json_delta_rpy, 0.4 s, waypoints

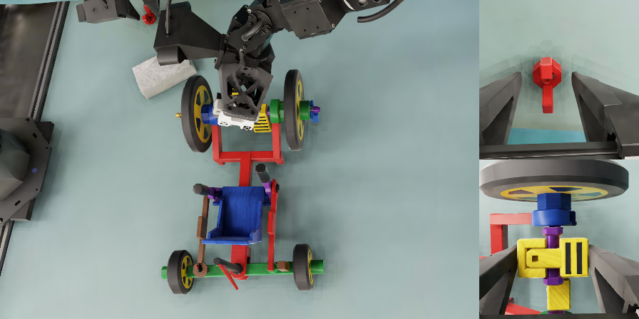R 75 12 108, -7 49 -87, 100 3 -7, 50. L 325 235 28, 2 -2 -100, -10 99 -2, 38. Camera -244 -205 707, 34 29 -89, 10 -96 -27

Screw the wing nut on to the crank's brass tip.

{"right": {"position": {"x": 0.0, "y": -0.2, "z": 0.2}, "grip": 0.58}, "left": {"position": {"x": 0.1, "y": -0.5, "z": -12.7}}}
